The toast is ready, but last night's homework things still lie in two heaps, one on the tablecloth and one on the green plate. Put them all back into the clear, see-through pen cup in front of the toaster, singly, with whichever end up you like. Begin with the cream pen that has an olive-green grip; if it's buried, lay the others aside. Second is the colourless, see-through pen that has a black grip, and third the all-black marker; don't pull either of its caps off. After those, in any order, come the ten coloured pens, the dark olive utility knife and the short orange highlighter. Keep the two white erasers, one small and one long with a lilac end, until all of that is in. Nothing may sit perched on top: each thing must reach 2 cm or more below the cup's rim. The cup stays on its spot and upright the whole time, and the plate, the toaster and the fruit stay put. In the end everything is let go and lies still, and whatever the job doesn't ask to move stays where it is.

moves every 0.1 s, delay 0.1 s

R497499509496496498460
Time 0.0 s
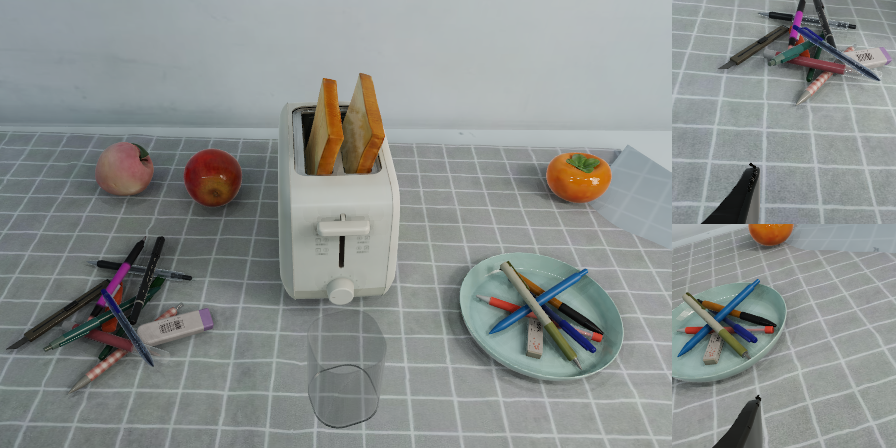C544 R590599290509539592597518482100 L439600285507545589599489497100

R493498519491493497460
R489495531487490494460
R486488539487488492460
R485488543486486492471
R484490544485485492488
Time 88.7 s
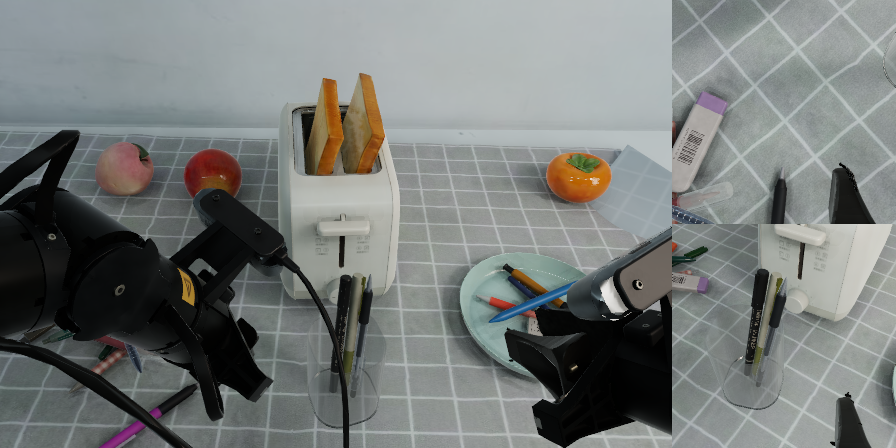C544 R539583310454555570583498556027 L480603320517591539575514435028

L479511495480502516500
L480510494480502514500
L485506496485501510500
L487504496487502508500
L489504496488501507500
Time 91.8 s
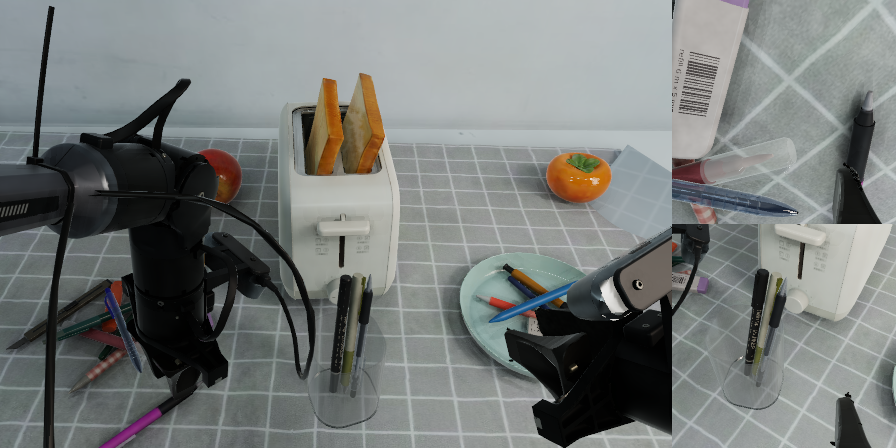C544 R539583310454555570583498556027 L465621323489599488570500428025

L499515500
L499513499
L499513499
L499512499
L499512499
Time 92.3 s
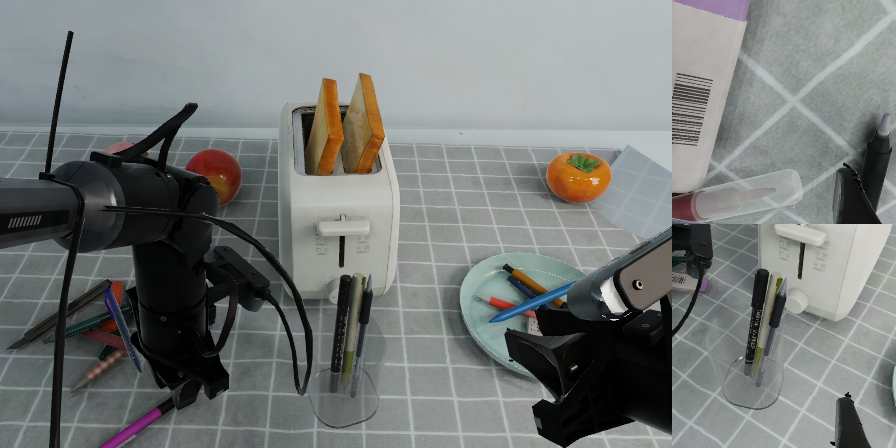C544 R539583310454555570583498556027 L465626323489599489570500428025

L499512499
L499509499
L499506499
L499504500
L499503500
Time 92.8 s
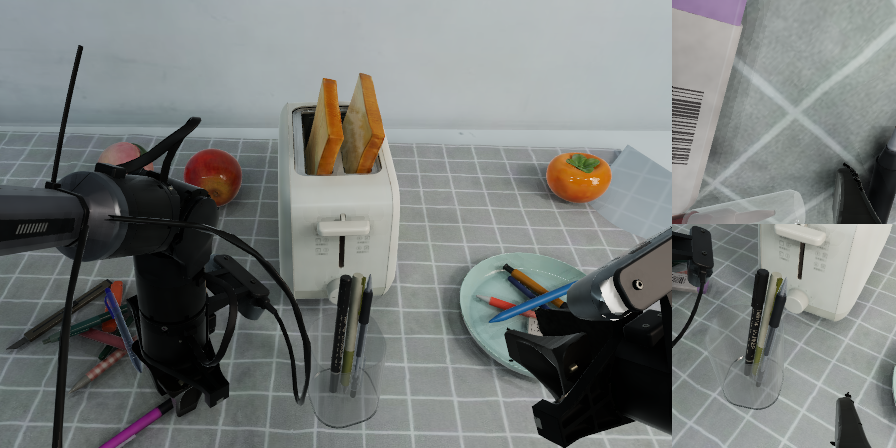C544 R539583310454555570583498556027 L465629322489599489570500428025

L500503500
L500503499
L500502499
L500502499
L500502499
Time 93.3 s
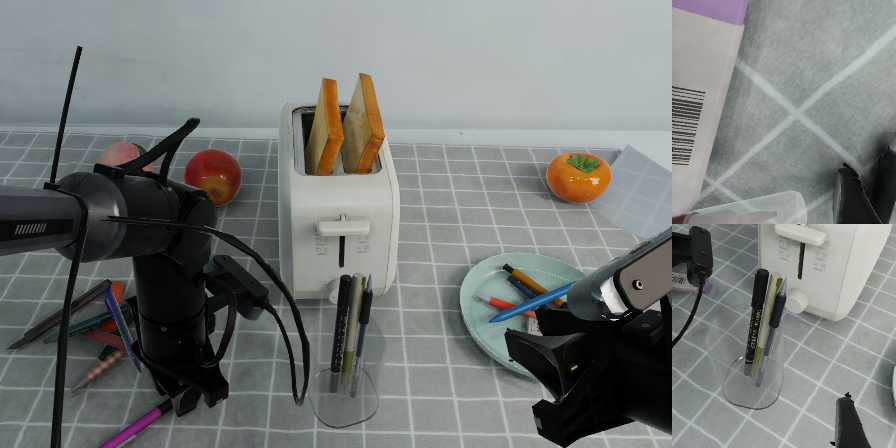C544 R539583310454555570583498556027 L465629322489599489570500428025

L500502499
hold
hold
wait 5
L500501500500500501495
L500501500500500500495
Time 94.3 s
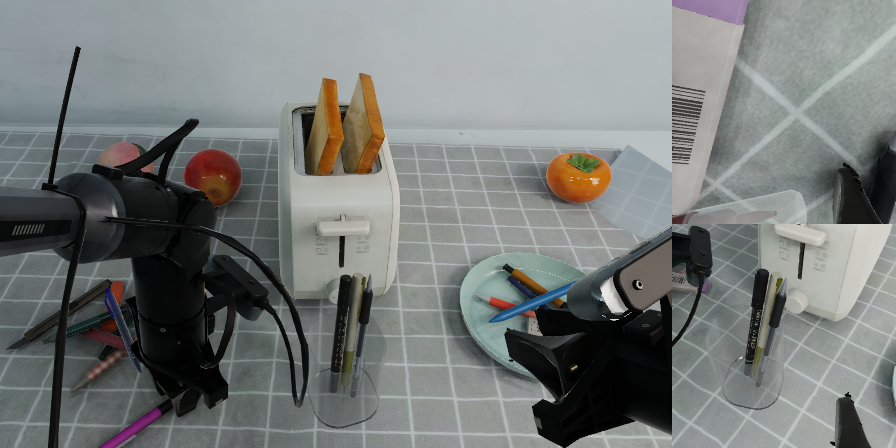C544 R539583310454555570583498556027 L465629322490599490570500428024

L499501500500500500494
L499501500500500500494
L499501501500500501494
L499501501500500501494
L498501501500500501495
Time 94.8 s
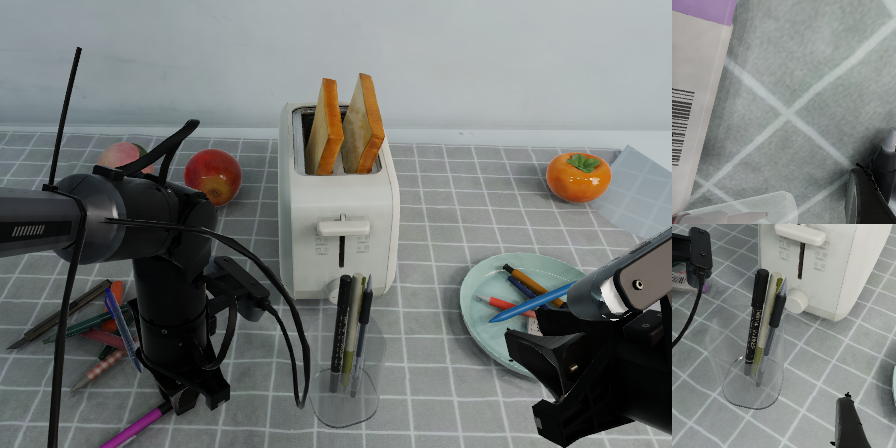C544 R539583310454555570583498556027 L465629322490599489570499428013

L498501501500500501495
L498501501500500501495
L498501501500500501495
L498501501500500501495
L498501501500500501495
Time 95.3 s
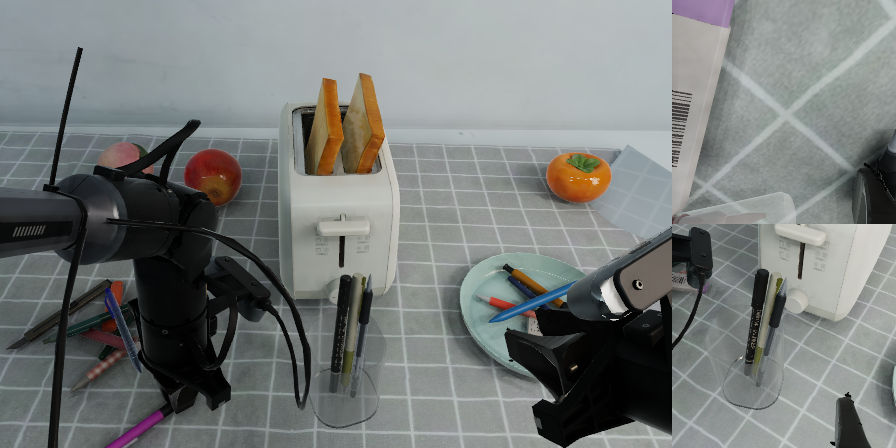C544 R539583310454555570583498556027 L465629322490599490570499428008

L498488501500500501507
L498474501
L504458502504500499500
L512442504509500496500
L522440507517499492500
L529445507521499489500
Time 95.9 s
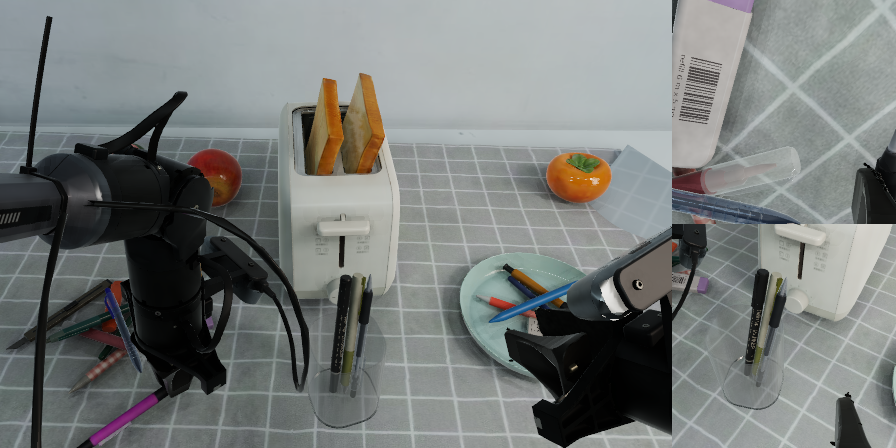C544 R539583310454555570583498556027 L466620323491599494570503428009

L533452507523499487500
L534456507523499486500
L534456507523498484500
L534455507523498483500
L534455506522498482500
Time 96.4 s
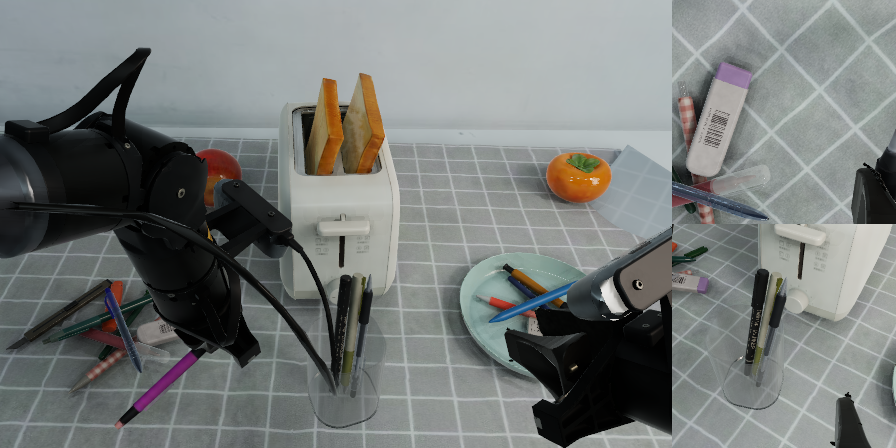C544 R539583310454555570583498556027 L477606326505597523572512431009

L535454506521499481500
L535453506521499480500
L534453506521499480500
L534452506520499479500
L533451505519499478500
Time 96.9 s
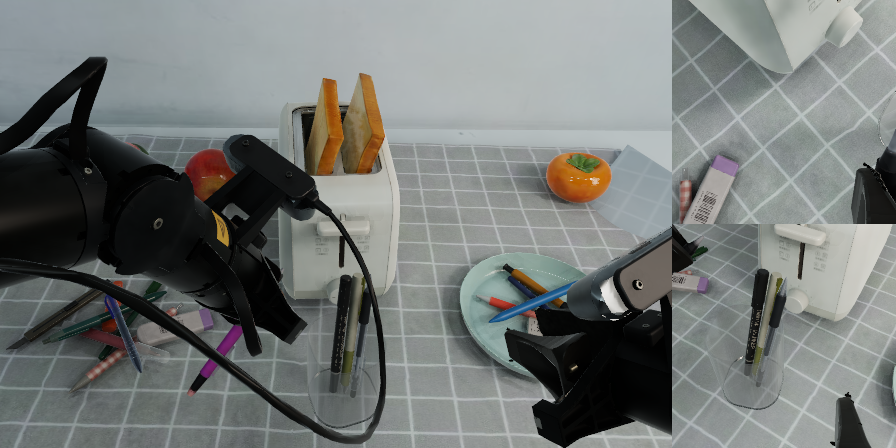C544 R539583310454555570583498556027 L489593329525584548576514436009

L533451505519500477500
L533450504518500476500
L533450504518501476500
L532449503517501475500
L532448503516501475500
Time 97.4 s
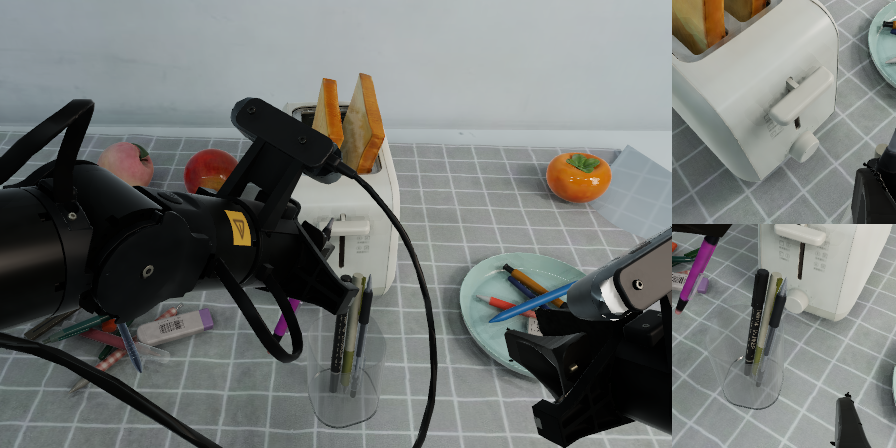C544 R539583310454555570583498556027 L501581332544562565578508438009

L531447503516501474500
L529449502514501475500
L526454501512501477500
L517467500508501484500
L509478498505501491500
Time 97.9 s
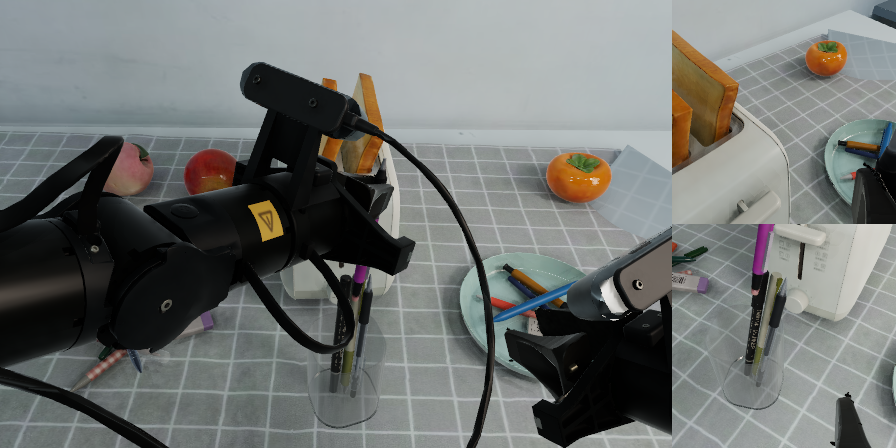C544 R539583310454555570583498556027 L513568334559535573578497438009

L504484498502500495500
L503486497502500496500
L503486497502500497500
L502485497502501497500
L501486498502500497500
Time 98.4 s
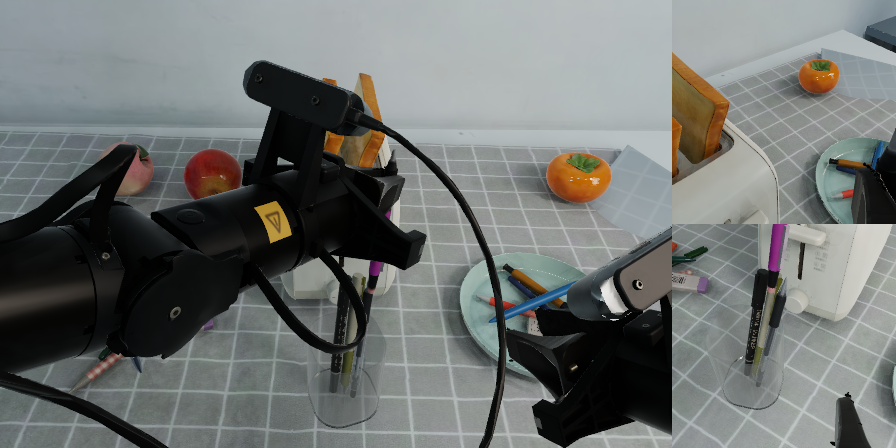C544 R539583310454555570583498556027 L514566334560531573578495438009

L500487499501500497500
L500489499
L500492500
L500496500
hold
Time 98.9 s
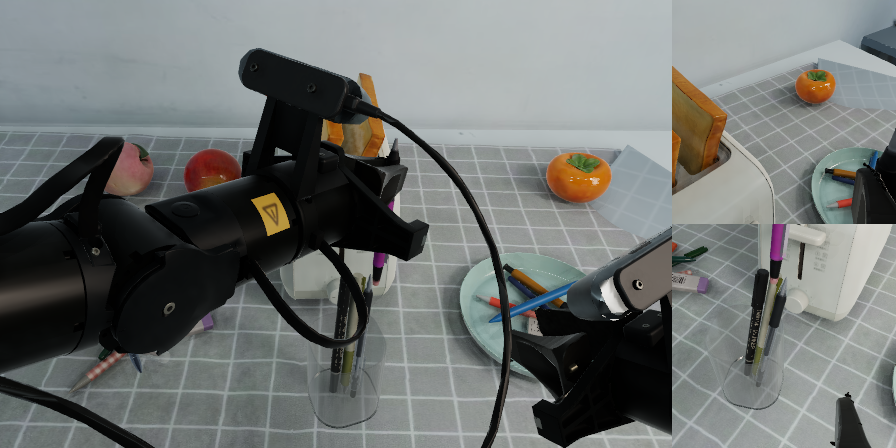C544 R539583310454555570583498556027 L514563334561529574578494438009

hold
hold
L500511498
L500522497500501501500
L499535495
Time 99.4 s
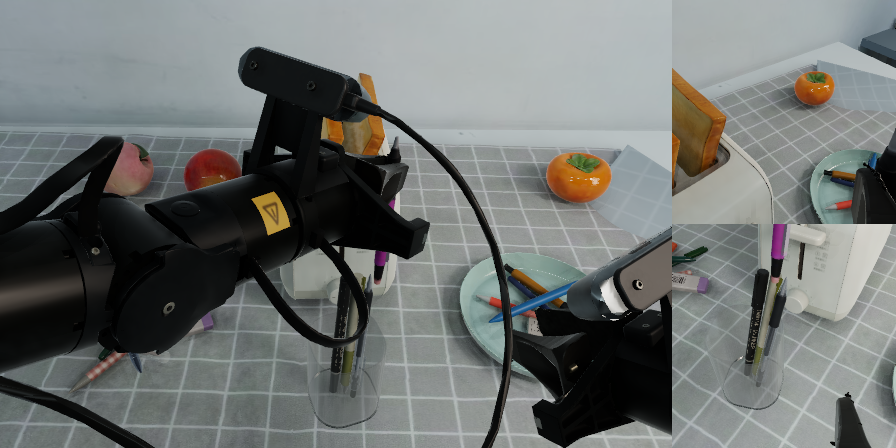C544 R539583310454555570583498556027 L514564334562528574578494437009

L499545494
L499550494499502501500
L499550494
L498548494
L497546495
